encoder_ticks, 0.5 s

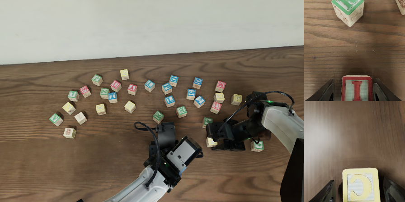R joints -13 123 79 -55 -34 -105, 361 -234 20, -1 57 -82, 100 0 -2, 49. L joints -50 120 75 -19 -29 -43, 364 -55 33, 62 2 -78, -1 -100 -4, 42. Camera 168 -15 749, 45 -2 -89, -7 -100 -1
1897,3452,2947,1422,1656,850,49,1475,3418,2902,1835,1713,1564,42

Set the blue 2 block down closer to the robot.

1907,3375,3070,1274,1663,889,57,1497,3354,3027,1681,1722,1576,42
